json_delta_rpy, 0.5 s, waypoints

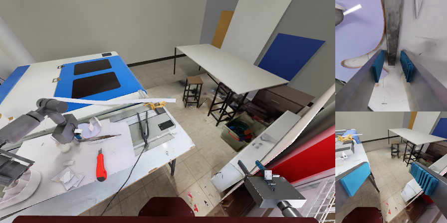R 267 -384 105, 93 1 -38, 0 -100 -1, 74. L 438 557 15, -1 5 -100, -97 -22 0, 29. Base. Camera 59 0 648, 71 0 -70, 0 -100 1

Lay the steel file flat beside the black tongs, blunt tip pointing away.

{"right": {"position": {"x": 0.0, "y": 0.0, "z": -0.2}}, "left": {"grip": 0.00}}
